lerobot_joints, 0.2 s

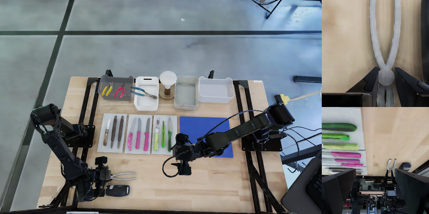R joints 22 100 65 -17 12 13, -119 -27 122, -2 64 -77, -100 -4 -1, 65. L joints -65 94 36 -21 -28 -67, -207 282 12, 3 -49 -87, -100 -7 0, 18. Camera -290 25 1024, 43 1 -90, 2 -100 0
{"right_j1.pos": 21.7, "right_j2.pos": 99.6, "right_j3.pos": 65.0, "right_j4.pos": -16.6, "right_j5.pos": 11.9, "right_j6.pos": 13.2, "right_grip.pos": 81, "left_j1.pos": -65.4, "left_j2.pos": 93.6, "left_j3.pos": 36.1, "left_j4.pos": -21.2, "left_j5.pos": -28.3, "left_j6.pos": -67.3, "left_grip.pos": 22}

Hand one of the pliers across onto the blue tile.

{"right_j1.pos": 21.7, "right_j2.pos": 99.6, "right_j3.pos": 65.0, "right_j4.pos": -16.6, "right_j5.pos": 11.9, "right_j6.pos": 13.2, "right_grip.pos": 82, "left_j1.pos": -65.4, "left_j2.pos": 93.6, "left_j3.pos": 36.0, "left_j4.pos": -21.1, "left_j5.pos": -28.3, "left_j6.pos": -67.3, "left_grip.pos": 0}
